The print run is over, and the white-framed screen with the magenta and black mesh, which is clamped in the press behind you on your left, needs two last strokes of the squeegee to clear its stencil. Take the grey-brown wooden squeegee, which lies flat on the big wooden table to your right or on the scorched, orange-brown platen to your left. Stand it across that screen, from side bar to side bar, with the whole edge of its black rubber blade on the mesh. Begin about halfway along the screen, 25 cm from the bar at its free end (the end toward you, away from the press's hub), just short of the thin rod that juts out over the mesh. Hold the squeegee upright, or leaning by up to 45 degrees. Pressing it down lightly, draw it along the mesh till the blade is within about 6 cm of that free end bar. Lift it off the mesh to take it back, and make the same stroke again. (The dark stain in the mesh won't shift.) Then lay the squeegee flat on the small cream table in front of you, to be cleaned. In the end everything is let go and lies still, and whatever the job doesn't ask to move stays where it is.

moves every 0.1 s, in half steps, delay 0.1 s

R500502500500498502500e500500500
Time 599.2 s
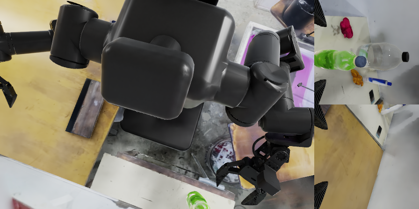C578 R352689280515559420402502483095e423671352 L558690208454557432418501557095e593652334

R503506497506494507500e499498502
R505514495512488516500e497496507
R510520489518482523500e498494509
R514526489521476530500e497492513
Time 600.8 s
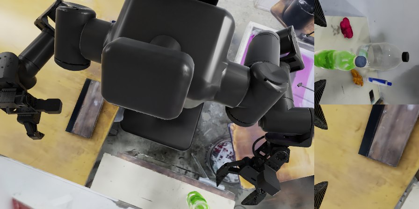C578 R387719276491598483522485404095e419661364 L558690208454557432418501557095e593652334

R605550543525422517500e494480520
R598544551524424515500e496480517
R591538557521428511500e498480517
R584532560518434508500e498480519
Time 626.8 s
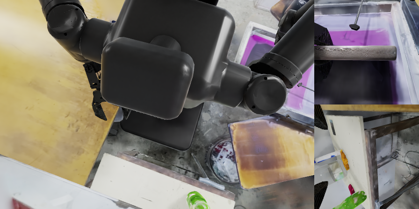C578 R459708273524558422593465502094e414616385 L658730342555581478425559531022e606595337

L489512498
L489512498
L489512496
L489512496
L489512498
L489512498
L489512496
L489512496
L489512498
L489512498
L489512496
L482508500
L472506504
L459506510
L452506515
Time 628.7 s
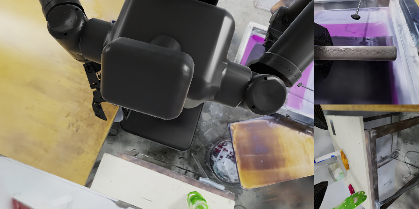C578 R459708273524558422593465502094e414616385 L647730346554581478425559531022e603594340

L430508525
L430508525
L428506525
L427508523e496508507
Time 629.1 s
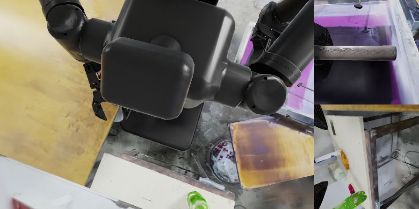C578 R459708273524558422593465502094e414616385 L634730352554581478426559532022e601595341

L431508522e500512502
L433508520
L435508519
L437508521
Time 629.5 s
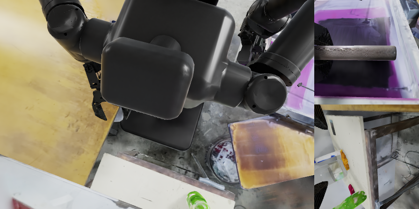C578 R459708273524558422593465502094e414616385 L622730356554581478426559532022e600597343

L458508512e510516498
L461508509e517518492
L463508507
L463508509
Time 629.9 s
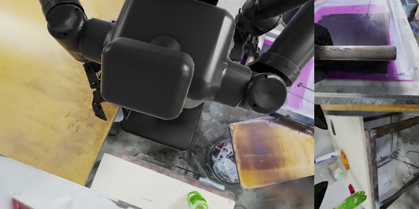C578 R459708273524558422593465502094e414616385 L616730359555581478426559531022e599599343

L467508508
L469508507e509514496
L470508505e513516493
L476508502
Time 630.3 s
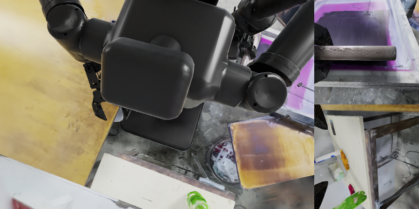C578 R459708273524558422593465502094e414616385 L612730361555581478426559531022e599600344

L480508503
L480508503
L478508501e509512496
L476508504e511514493
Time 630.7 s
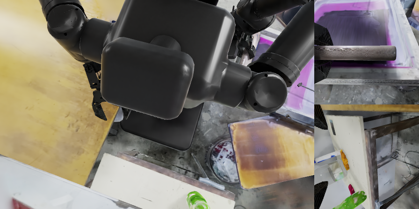C578 R459708273524558422593465502094e414616385 L611730361555581478426559531022e600601344

L478508501
L480508501
L484508500
L485508499
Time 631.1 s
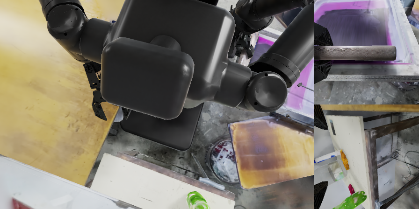C578 R459708273524558422593465502094e414616385 L610730362555581478426559531022e601602343

L485508499
L485508499
L485508497
L485508497
L485508499
L487508499
L487508499
L487506499
L487506499
L487508499
L487508499
L493482496
L500458492
L535454483
L565466481
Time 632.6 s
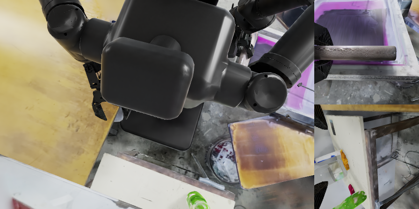C578 R459708273524558422593465502094e414616385 L610725360552582478424557531022e603598340

L555482481
L551490480
L560494478
L563496473
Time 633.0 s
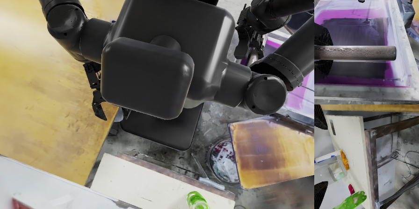C578 R459708273524558422593465502094e414616385 L620723357553582478424557531022e608595336

L564496475
L568494476
L564494477e512484481
L564496475e508486484
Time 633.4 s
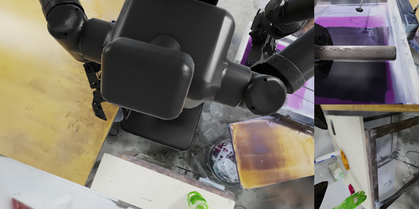C578 R459708273524558422593465502094e414616385 L633723350552583478424556532022e613593330

L570494475
L566494476
L564498475
L568502474
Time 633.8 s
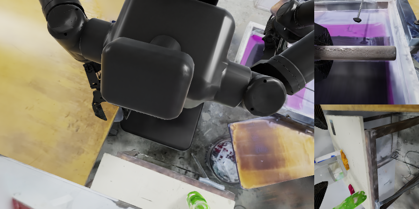C578 R459708273524558422593465502094e414616385 L645723346552582478424557531022e615592326

L558500476
L545512481
L542526486e501518506
L530528487e498520511
